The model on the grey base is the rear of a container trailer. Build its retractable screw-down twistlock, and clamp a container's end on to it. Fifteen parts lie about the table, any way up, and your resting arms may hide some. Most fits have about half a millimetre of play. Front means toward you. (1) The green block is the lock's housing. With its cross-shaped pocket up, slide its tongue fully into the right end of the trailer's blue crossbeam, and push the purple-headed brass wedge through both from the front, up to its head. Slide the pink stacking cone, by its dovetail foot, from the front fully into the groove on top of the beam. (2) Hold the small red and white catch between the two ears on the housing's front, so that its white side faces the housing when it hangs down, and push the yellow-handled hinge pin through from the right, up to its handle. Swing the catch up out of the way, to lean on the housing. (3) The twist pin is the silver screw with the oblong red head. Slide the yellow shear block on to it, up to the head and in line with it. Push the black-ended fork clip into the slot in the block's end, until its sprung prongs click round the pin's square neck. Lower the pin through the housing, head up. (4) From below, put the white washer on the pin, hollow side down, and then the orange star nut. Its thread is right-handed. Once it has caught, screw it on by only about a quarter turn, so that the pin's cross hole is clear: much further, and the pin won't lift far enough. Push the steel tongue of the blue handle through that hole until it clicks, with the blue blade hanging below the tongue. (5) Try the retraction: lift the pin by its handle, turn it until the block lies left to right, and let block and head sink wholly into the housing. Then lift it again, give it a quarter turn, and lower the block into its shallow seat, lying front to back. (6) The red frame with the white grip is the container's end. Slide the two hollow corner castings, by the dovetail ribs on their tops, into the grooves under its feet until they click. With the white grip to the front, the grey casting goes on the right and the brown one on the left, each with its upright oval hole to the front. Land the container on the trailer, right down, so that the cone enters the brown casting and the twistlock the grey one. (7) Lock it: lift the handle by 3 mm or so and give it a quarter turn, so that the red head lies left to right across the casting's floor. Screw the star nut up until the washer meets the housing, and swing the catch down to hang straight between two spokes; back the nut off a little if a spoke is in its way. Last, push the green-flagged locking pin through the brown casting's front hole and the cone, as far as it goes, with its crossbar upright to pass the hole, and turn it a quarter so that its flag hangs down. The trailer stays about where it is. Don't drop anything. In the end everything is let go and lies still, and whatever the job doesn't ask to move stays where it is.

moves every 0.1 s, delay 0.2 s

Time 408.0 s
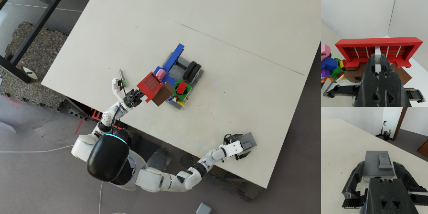C577 R600841285589526537538501407079e526811242 L491769331577455545482416448012e432824290

hold
hold
hold
hold
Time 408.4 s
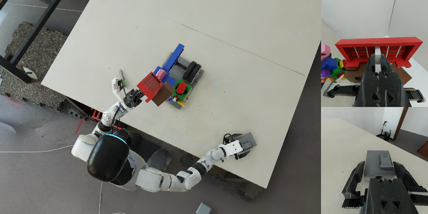C577 R600841285589526537538500408079e526811242 L491769331577455545482416448012e432824290

R500500500500500500460
R500500500500500500460
R500500500500500500460
R500500500500500500460
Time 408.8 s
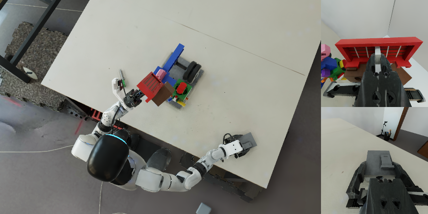C577 R600841286589526537538500408068e526811242 L491769331577455545482416448012e432824290

R500500500500500500460
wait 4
R501489500
R501478500
R500474510493489500490
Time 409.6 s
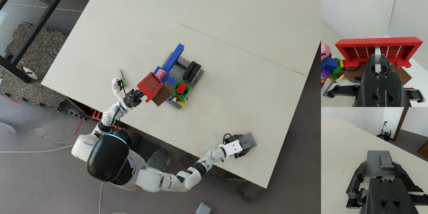C577 R600841286589526537539500408068e526811242 L491769331577455545482416448012e432824290

R500476519487479500490
R495488523481470502490
R491499523478467505490
R486502519477467509490
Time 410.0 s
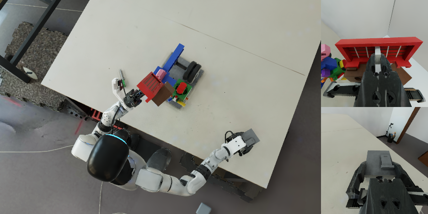C577 R600833290582530548553489416068e530805238 L491769331577455545482416448012e432824290

R484503513476468511490
R476504507475470515490
R472503502474472518490
R467505494472477520490
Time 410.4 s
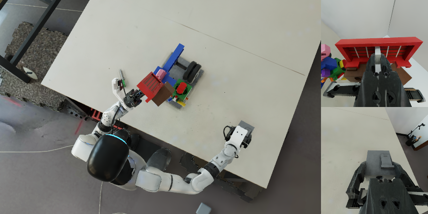C577 R593832299548556568587479456068e535794243 L491769331577455545482416448012e432824290

R464507488469480521490
R462508482464485519490
R462508480462488516490
R462509477458491512490
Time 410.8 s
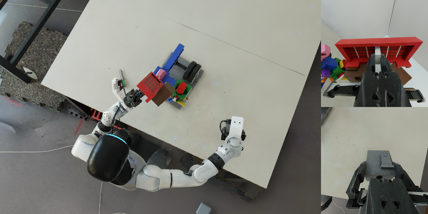C577 R581831300516581557599490487068e537787251 L491769331577455545482416448012e432824290

R464507476457493508490
R468504475456495501490
R471503475456496497490
R481511481467497495490
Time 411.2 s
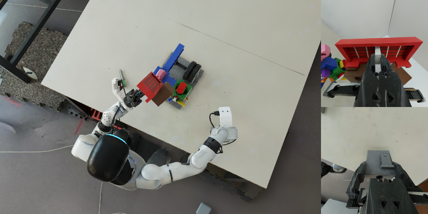C577 R564833295497600507600503506068e534783264 L491769331577455545482416448012e432824290

R491518487478499495490
R501513491490502496490
R503504495496502497490
R505498496499502497490
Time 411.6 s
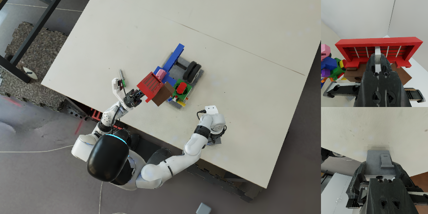C577 R558838291500597477599502511068e530784271 L491769331577455545482416448012e432824290

R504498498
R504498498
R504498499
R502499500
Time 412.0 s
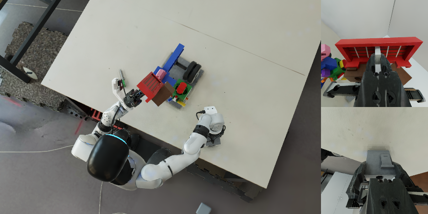C577 R558839290502597474599501510068e529785272 L491769331577455545482416448012e432824290

R501498500
R500498501
hold
hold
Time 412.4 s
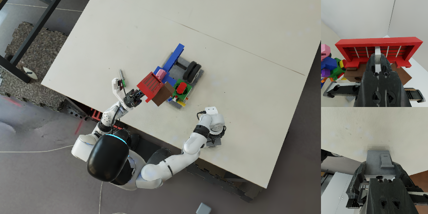C577 R558839289502597474600500510068e529786272 L491769331577455545482416448012e432824290

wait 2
R501503500
R502506500500501499490
R501506500
R500507500
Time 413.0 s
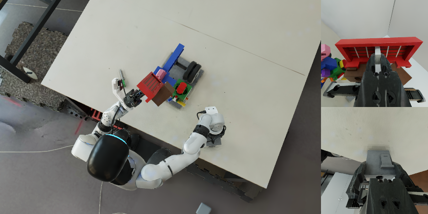C577 R559839290503597474600499509068e529786273 L491769331577455545482416448012e432824290

R499509499
R499508499
R499505499
R498503499
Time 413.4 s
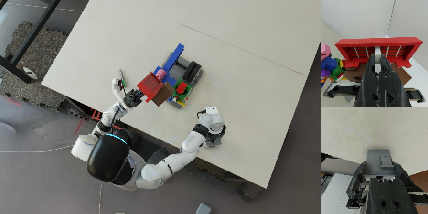C577 R560841290504597474600498509068e528787274 L491769331577455545482416448012e432824290

R498503499
R497503500
R497503499
R498502499
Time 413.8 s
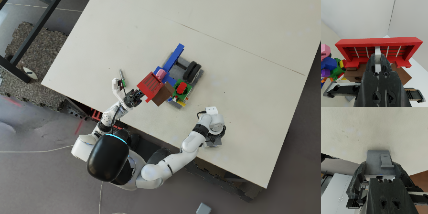C577 R560841290504597474600498509068e528787274 L491769331577455545482416448012e432824290

R498502499
R499502499
R499502500
R500500500
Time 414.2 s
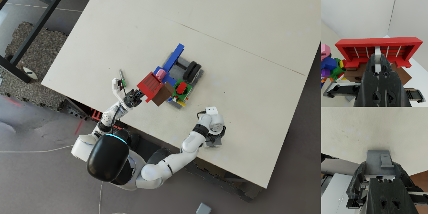C577 R559841290504597474600498509068e528787274 L491769331577455545482416448012e432824290

hold
hold
hold
R500500500500500499514
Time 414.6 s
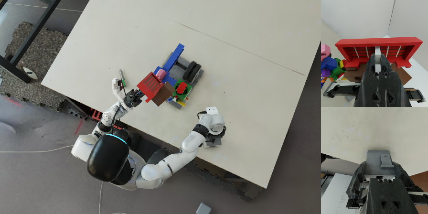C577 R560841290503597474600499509068e527787274 L491769331577455545482416448012e432824290

R500500500500500500512
R500500500500500500510
hold
hold
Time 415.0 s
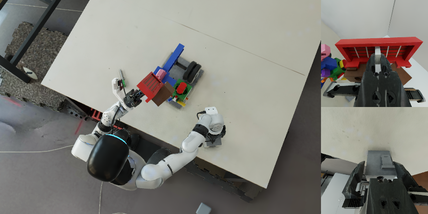C577 R559842290504596474600499509079e528787274 L491769331577455545482417448012e432824290

hold
hold
hold
R500491503
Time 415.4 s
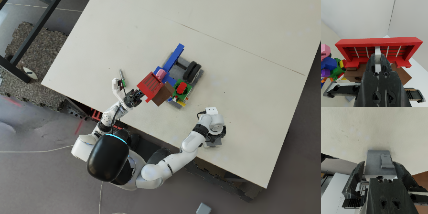C577 R559841290504596474600499509079e528787274 L491769331577455545482417448012e432824290

R499482505
R499477506
R500477505
R500486502
R501494499
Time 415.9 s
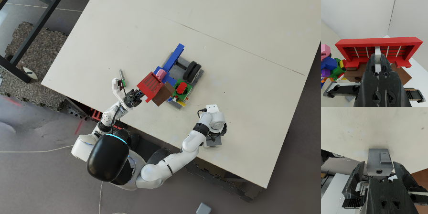C577 R559835292503597476600499508079e528784274 L491769331577455545482417448012e432824290

hold
hold
hold
R502500503507501502500
